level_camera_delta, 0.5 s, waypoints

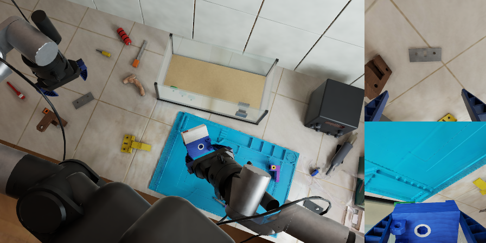R 57 946 171, -30 83 47, -92 -11 -39, 78. L -355 915 372, 1 100 -1, 84 0 54, 93. Camera 1055, 0 96 27, 100 0 0

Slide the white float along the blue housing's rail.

R500500500500500500459 L500600500500500500499
